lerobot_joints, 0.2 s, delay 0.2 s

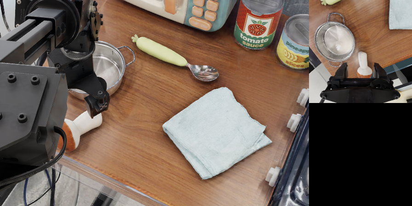R joints 23 7 28 5 54 -134, 257 120 80, -1 6 -100, -44 -90 -5, 56. Camera -6 -129 597, 47 26 -84, 48 -88 0
{"j1.pos": 22.8, "j2.pos": 7.1, "j3.pos": 28.0, "j4.pos": 4.6, "j5.pos": 53.7, "j6.pos": -134.4, "grip.pos": 100}

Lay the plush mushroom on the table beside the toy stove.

{"j1.pos": 24.4, "j2.pos": 7.5, "j3.pos": 29.8, "j4.pos": 3.0, "j5.pos": 51.6, "j6.pos": -138.0, "grip.pos": 100}
